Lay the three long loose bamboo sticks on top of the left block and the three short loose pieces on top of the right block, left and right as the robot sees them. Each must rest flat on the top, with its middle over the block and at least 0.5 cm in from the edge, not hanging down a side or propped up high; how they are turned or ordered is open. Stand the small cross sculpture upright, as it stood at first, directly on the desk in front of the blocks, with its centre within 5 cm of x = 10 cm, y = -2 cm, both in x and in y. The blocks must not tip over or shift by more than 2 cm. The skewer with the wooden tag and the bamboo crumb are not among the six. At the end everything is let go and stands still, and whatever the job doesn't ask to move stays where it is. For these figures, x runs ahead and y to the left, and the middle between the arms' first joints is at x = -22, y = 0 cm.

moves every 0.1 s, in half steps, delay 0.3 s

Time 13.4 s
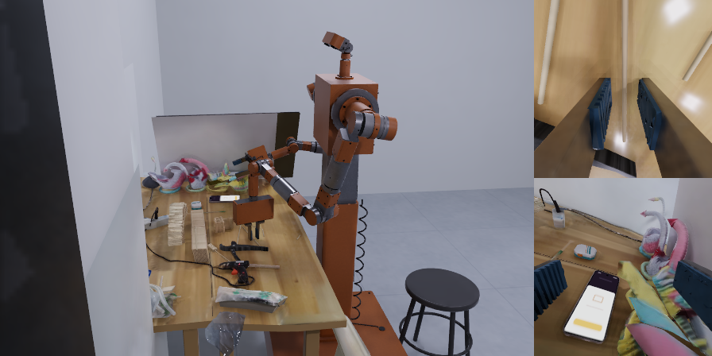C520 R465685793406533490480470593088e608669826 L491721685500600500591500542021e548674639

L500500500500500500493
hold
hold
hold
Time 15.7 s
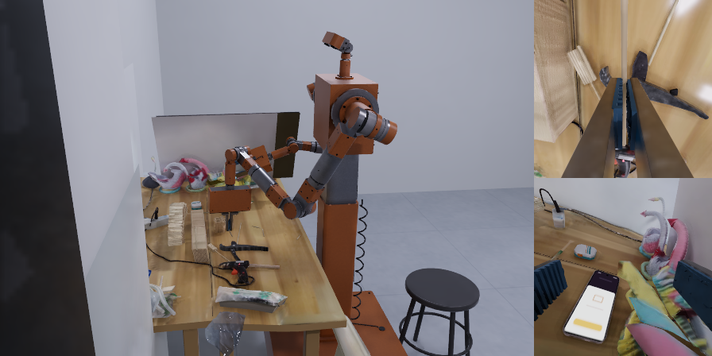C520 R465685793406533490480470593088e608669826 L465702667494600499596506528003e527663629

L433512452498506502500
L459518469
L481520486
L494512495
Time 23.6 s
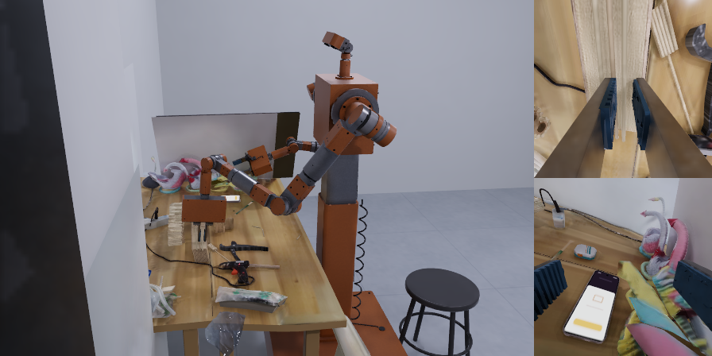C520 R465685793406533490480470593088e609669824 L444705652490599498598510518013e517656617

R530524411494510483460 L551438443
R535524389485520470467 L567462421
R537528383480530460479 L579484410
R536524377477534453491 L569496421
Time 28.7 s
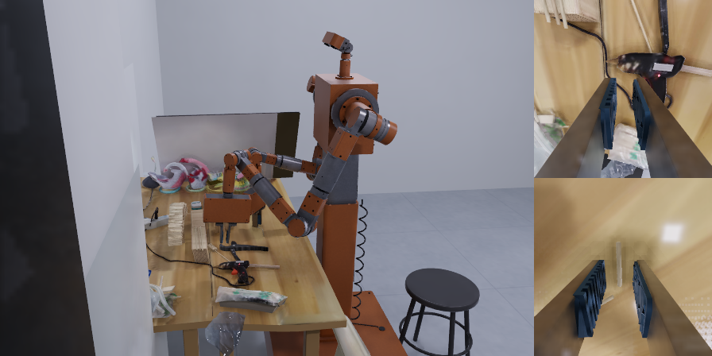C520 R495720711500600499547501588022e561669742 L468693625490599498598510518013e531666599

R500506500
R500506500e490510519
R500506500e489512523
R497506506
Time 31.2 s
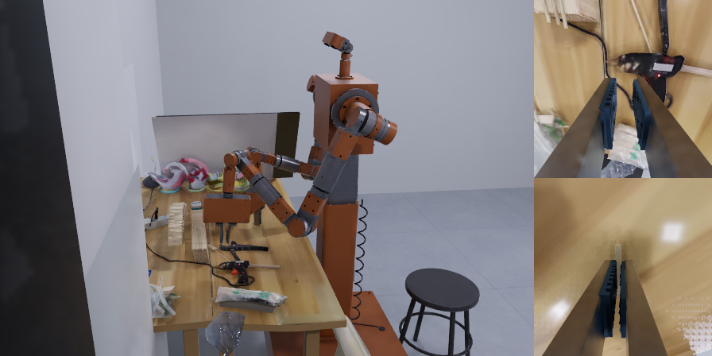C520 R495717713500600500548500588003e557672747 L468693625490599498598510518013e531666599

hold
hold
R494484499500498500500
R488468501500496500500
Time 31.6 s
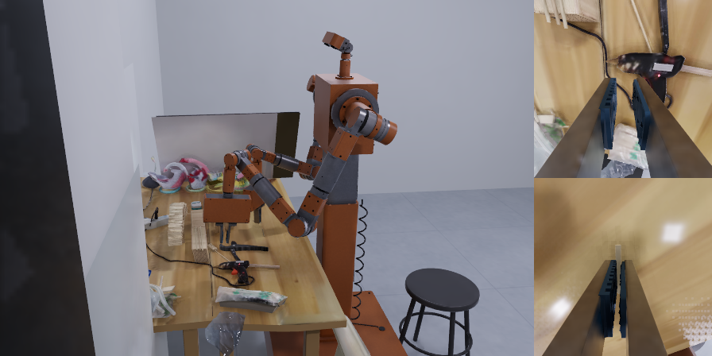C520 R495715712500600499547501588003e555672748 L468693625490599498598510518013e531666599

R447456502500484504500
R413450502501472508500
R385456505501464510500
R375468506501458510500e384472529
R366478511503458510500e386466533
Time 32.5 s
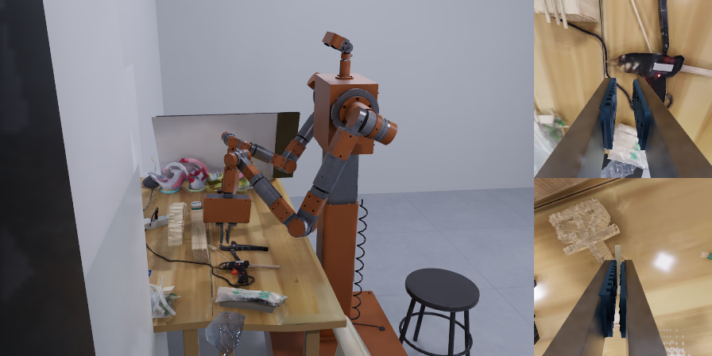C520 R458703713491600499504502600003e522663753 L468693625490599498598510518013e531666599

R415510508502482504500
R447516504500492500500
R473518503
R492512501
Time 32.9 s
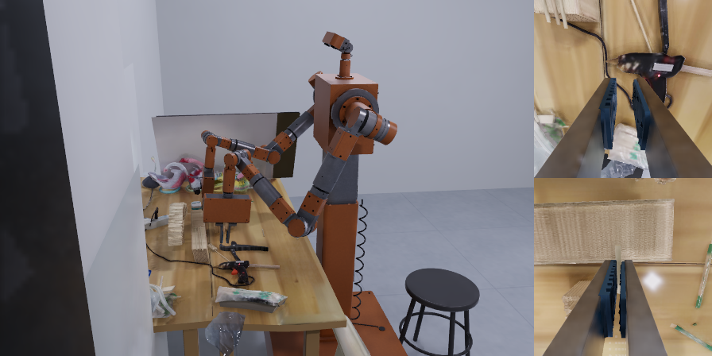C520 R435704715486599498482500598003e508655757 L468693625490599498598510518013e531666599

hold
hold
hold
R500500500500500500509
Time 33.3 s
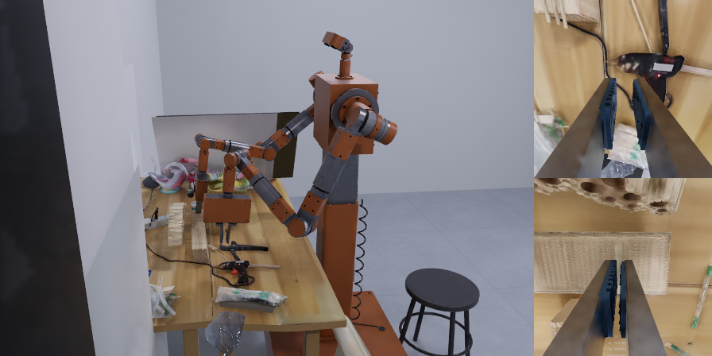C520 R432706715486599497481500598003e505653758 L468693625490599498598510518013e531666599

R500500500500500500509
R500500500500500500505
hold
hold
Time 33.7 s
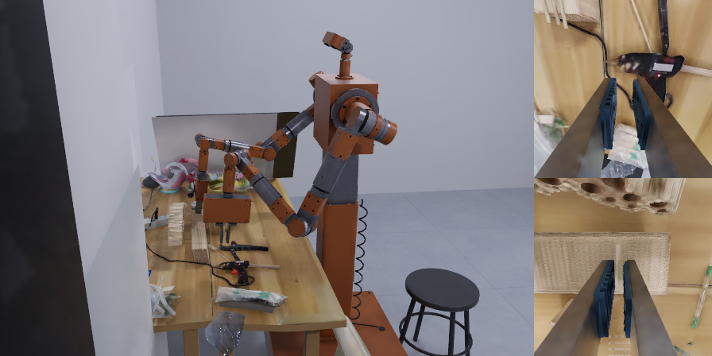C520 R432706715486599497481500598012e505653758 L468693625490599498598510518013e531666599

hold
R510488497
R521478494
R554482486502486500509
R589488480502472500509
R612500474504452496500
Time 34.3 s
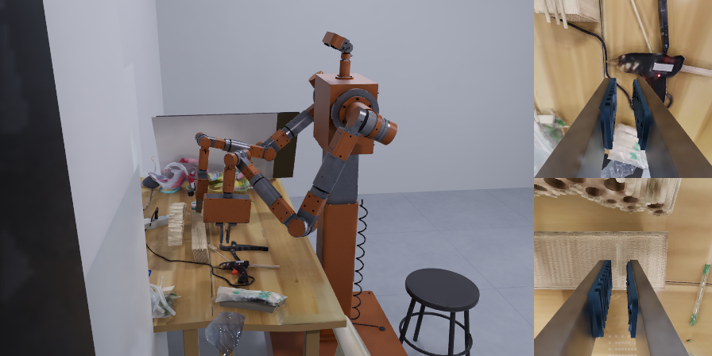C520 R433703715486599497481501598012e507655758 L468693625490599498598510518013e531666599

R620506473507434495500
R620512471506426497500
R618514473504426496500
R622518475507424495500
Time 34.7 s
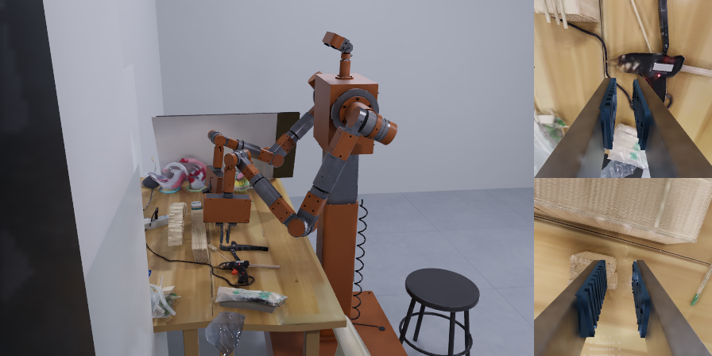C520 R455701710489599496448498586020e515662758 L468693625490599498598510518013e531666599

R620522475507424495500
R614528475507424495500
R609534478506424497500
R584540483506436497500
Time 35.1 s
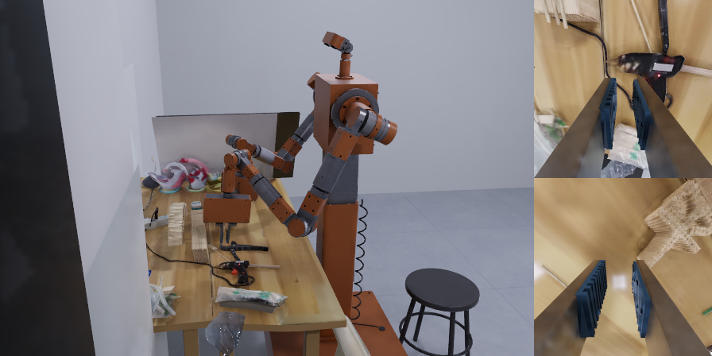C520 R481705703495600496409498542020e524669761 L468693625490599498598510518013e531666599

R562546489504450496500
R533538494502472498500
R512528499502490498500
R504514500
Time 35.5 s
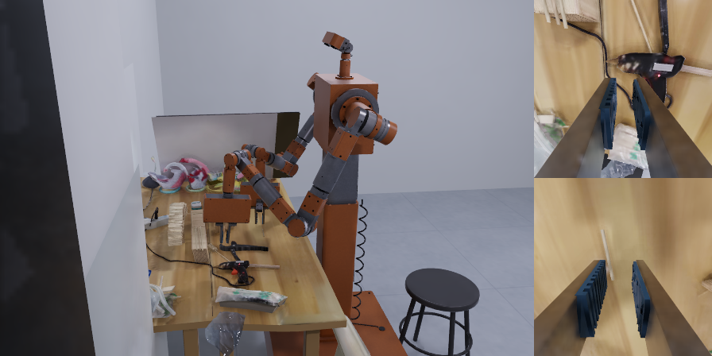C520 R498712699499600498400499499020e530672763 L468693625490599498598510518013e531666599

hold
hold
hold
R498510504
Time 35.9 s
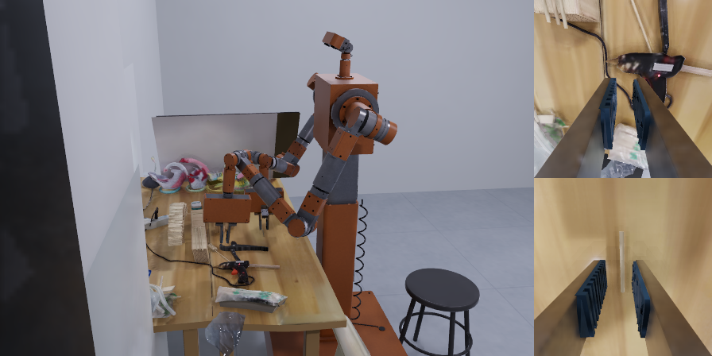C520 R501717699501600500401500490020e531673764 L468693625490599498598510518013e531666599

R495520508500496500500
R497522508
R498518504
R500512502
R500508500
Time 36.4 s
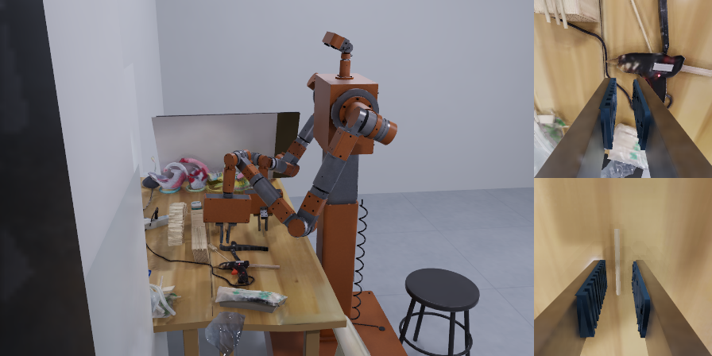C520 R500719700500600499401500488020e531674765 L468693625490599498598510518013e531666599

R500506500500500500485
R500502500500500500485
R500500500500500500493
hold
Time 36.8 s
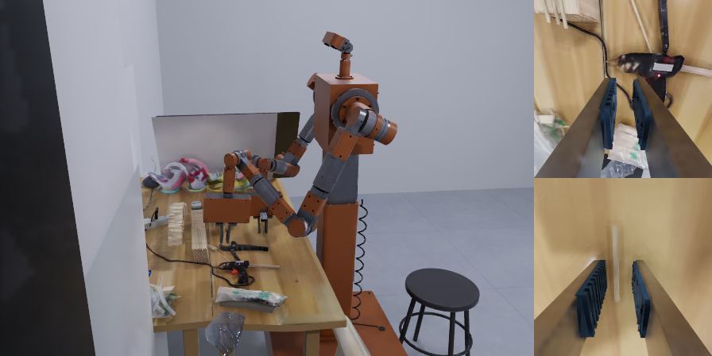C520 R500721700500600499401500488016e532674766 L468693625490599498598510518013e531666599

hold
hold
hold
R500488500
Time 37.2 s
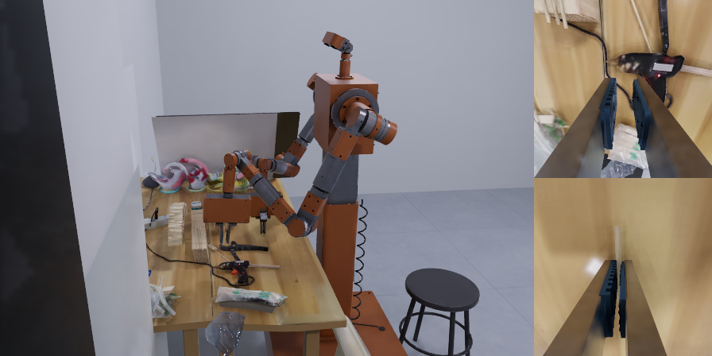C520 R500722700500600499401500488003e531674766 L468693625490599498598510518013e531666599

R500478500
R500470500
R500466500
R498480498
R498496498
hold
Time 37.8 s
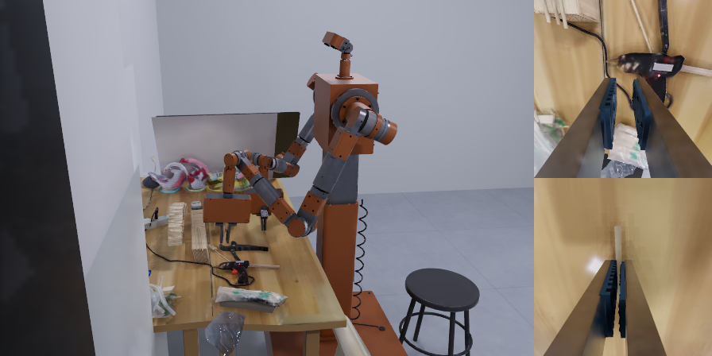C520 R501717701501600500401501488003e531674766 L468693625490599498598510518013e531666599

hold
R496486502500502500500
R490472501500506500500
R458460501498526504500
R427452506496546504500
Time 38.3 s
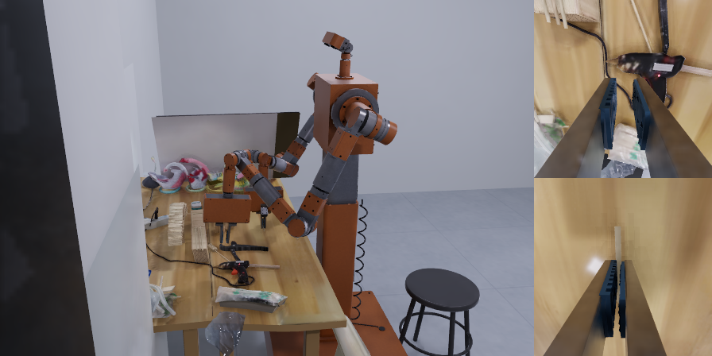C520 R500716701501600500401501488003e530673765 L468693625490599498598510518013e531666599

R403460507494564503500
R386468509493576505500
R386476509493578505500
R384482509493580505500
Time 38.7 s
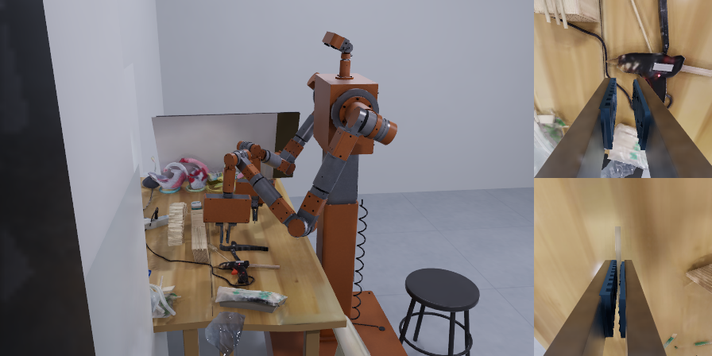C520 R486706702498600497402499521003e524669761 L468693625490599498598510518013e531666599

R382486509491580505500
R382490509491578505500
R386496509494574503500
R390496510494570503500
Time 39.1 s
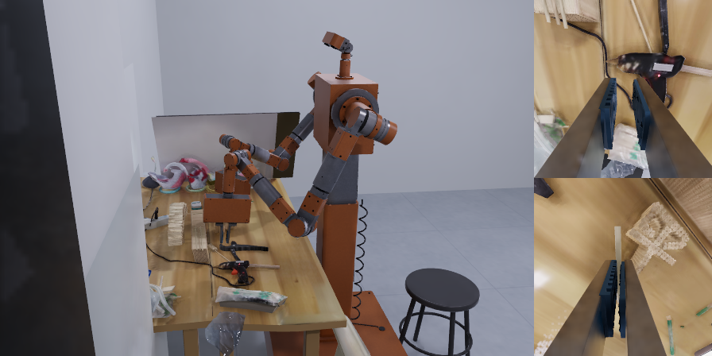C520 R461703704491599495433497574003e517662757 L468693625490599498598510518013e531666599

R411502508496548502500
R433512507498526500500
R457516503500512500500
R480516502
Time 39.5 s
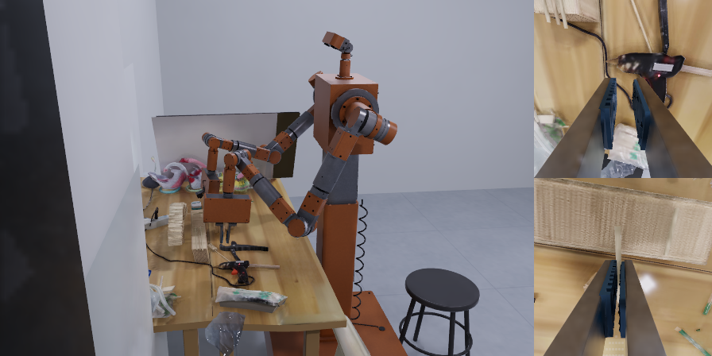C520 R438703707487599497475500597003e508654753 L468693625490599498598510518013e531666599

R492510501
hold
hold
hold
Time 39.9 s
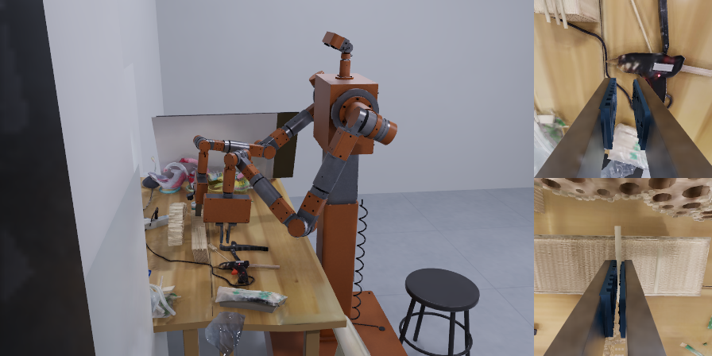C520 R432706707487599497480500598003e504649752 L468693625490599498598510518013e531666599

R500500500500500502509
R500500500500500500509
R502500500500500500505
hold
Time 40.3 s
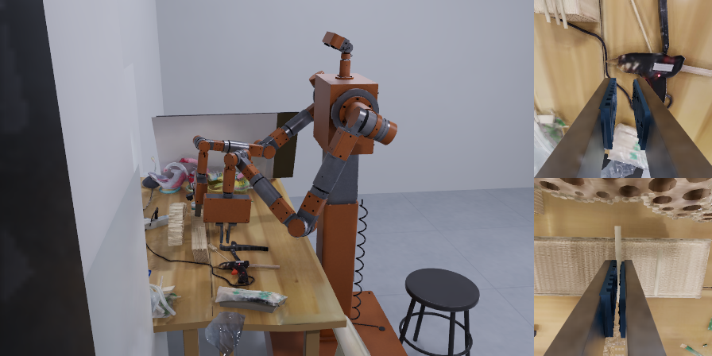C520 R432705707486599497480500598007e504649752 L468693625490599498598510518013e531666599

hold
hold
R512490497
R525478497
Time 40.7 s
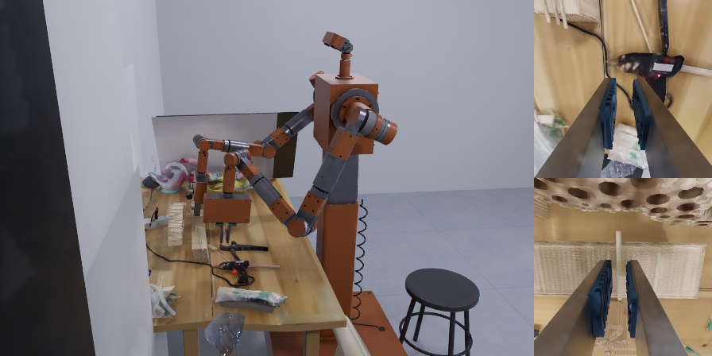C520 R431705706485599497480500598011e504649752 L468693625490599498598510518013e531666599

R564480489500494500510
R599486481500488498510
R623498478502478496500
R627504476502472498500
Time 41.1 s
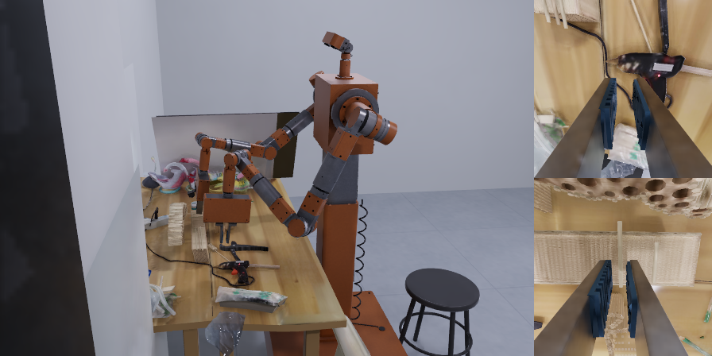C520 R436702706485599497480500598014e507651752 L468693625490599498598510518013e531666599

R631510477502466496500
R633512477503460494500
R631510477502458496500
R631510477502460496500
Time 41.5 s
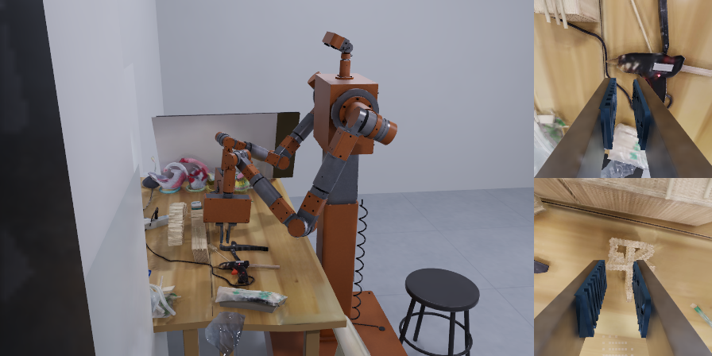C520 R464701702489599497460498592021e523663751 L468693625490599498598510518013e531666599

R629512478504460496500
R629510478504460496500
R631512477503460494500
R631514477503458494500
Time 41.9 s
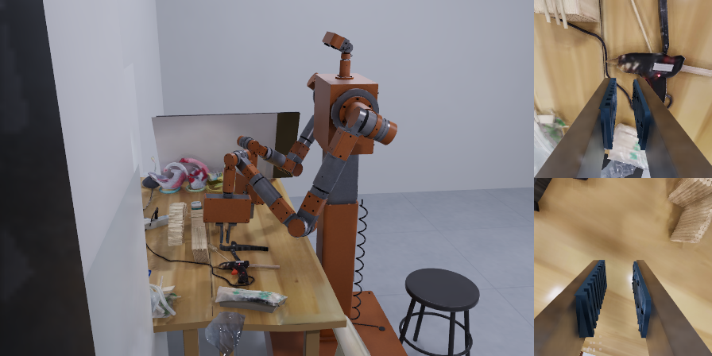C520 R492704697493600497434497575021e537670752 L468693625490599498598510518013e531666599

R627520478504460496500
R625526478504462496500
R599536483502472496500
R574542488500478496500
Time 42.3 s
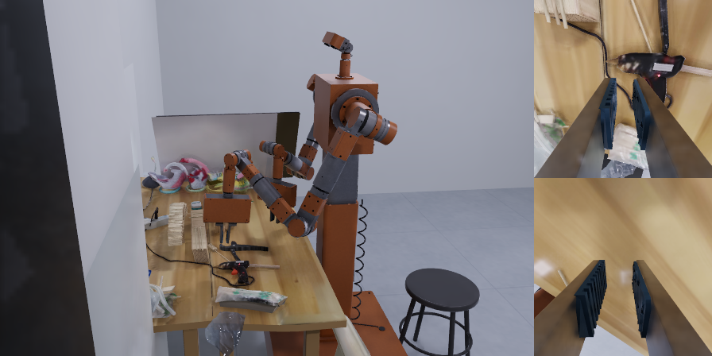C520 R519707692497600498414498551021e549674753 L468693625490599498598510518013e531666599

R545538495500488498500
R518532498502496500500
R506516499
hold
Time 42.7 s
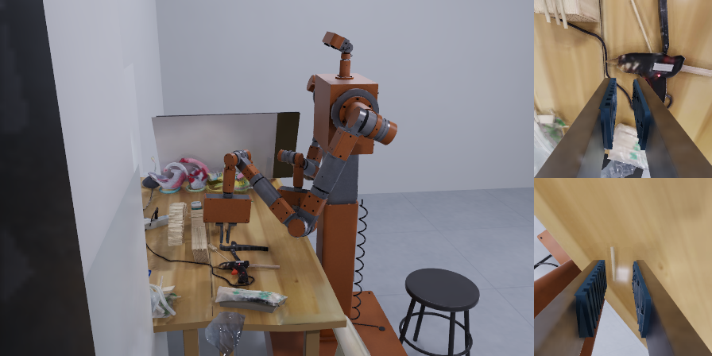C520 R536715689500600499407500536021e558676754 L468693625490599498598510518013e531666599

hold
hold
R502502502
R502506504500504500500
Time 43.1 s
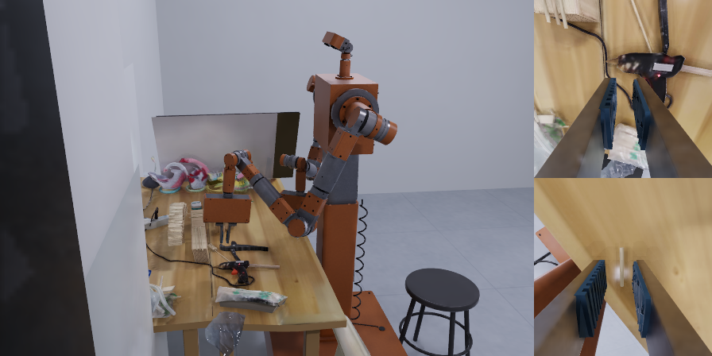C520 R537717688500600499406500535021e559677755 L468693625490599498598510518013e531666599

R500508504500506500500
R502506502500506500500
R502506502500506500500
R500506502
R500506502500504500500
R500508504
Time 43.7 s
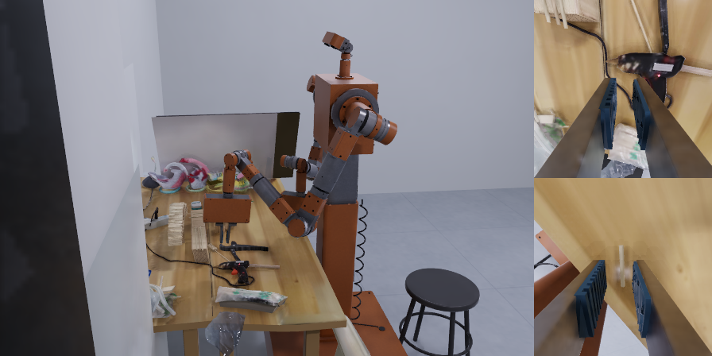C520 R537718689499600499408500539021e560677756 L468693625490599498598510518013e531666599

R502508502500504498500
R502506502
R500506500
R500506500
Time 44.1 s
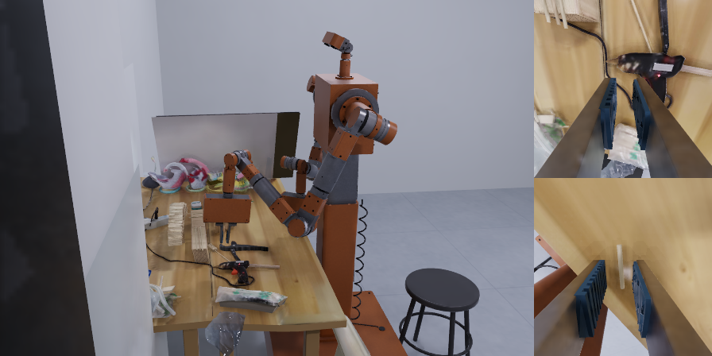C520 R537719689499600499409500541021e561677756 L468693625490599498598510518013e531666599

R500506500
R500506500
R502506500
R500506500
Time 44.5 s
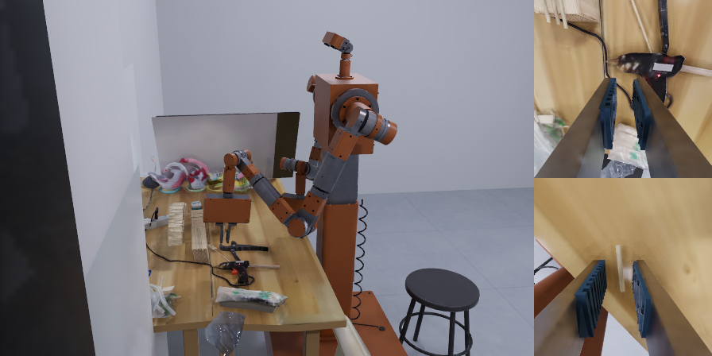C520 R537721690500600499409500542021e562678757 L468693625490599498598510518013e531666599

R500506500
R500504500
R500500500
hold
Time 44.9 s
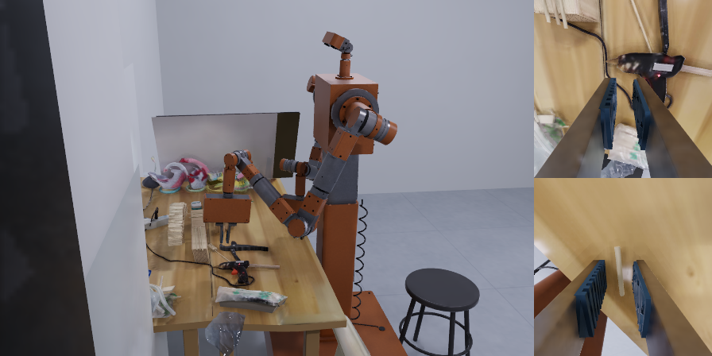C520 R537722690500600499409500542021e562678757 L468693625490599498598510518013e531666599

R500500502
R500498502
hold
R500498500500500500484
R500498500500500500484
R500500500500500500492
hold
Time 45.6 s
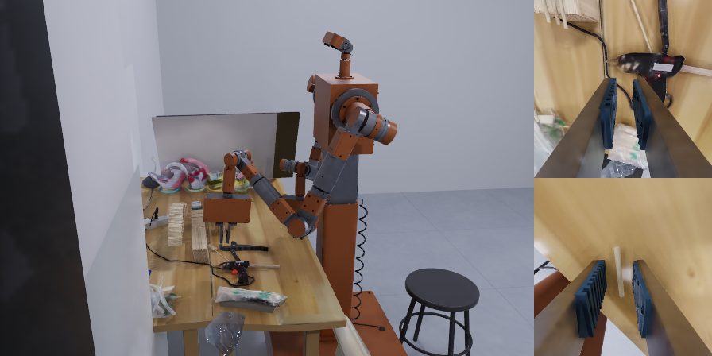C520 R537722690500600499409500542013e562678757 L468693625490599498598510518013e531666599

hold
hold
hold
R500488500
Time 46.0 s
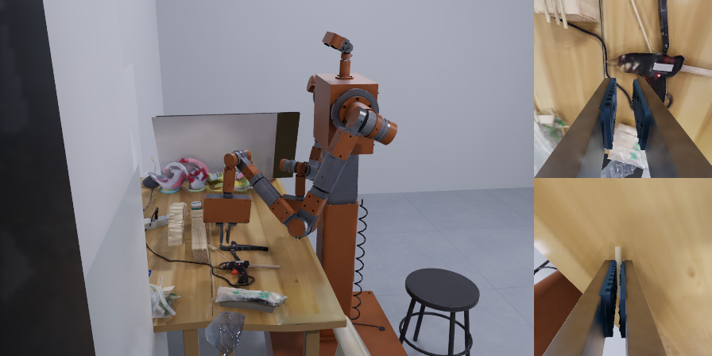C520 R537722690500600499409500542003e562678757 L468693625490599498598510518013e531666599

R500478500
R498470500
R498466500
R498480498
R500496498
hold
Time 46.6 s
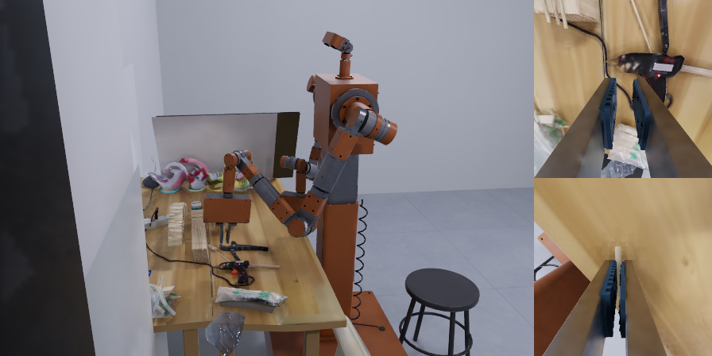C520 R538717690501600500409501542003e561677756 L468693625490599498598510518013e531666599

hold
R492484501
R486468500500502500500
R447456502498510504500
R415452505495518506500
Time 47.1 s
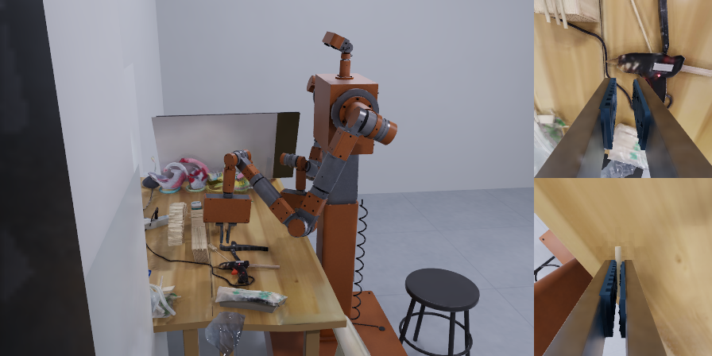C520 R538716690501600500409501542003e560677755 L468693625490599498598510518013e531666599

R390464508493526507500
R376474510493532509500
R372482512493536509500
R374486510493538509500
